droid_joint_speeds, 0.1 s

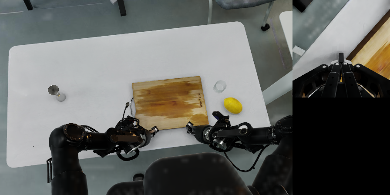R joints 53 -35 -21 98 -13 -22 -14, 271 -170 18, 27 28 -92, 64 66 39, 0. L joints -65 3 25 -82 6 21 22, 273 4 18, 17 -35 -92, 40 -83 39, 0. Camera 98 48 1206, 29 -3 -96, -11 -99 0

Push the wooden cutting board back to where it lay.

[0.06, 0.05, 0.06, -0.19, 0.07, 0.16, -0.05, 1.00, 0.01, -0.04, -0.08, 0.21, -0.11, -0.06, 0.04, 1.00]
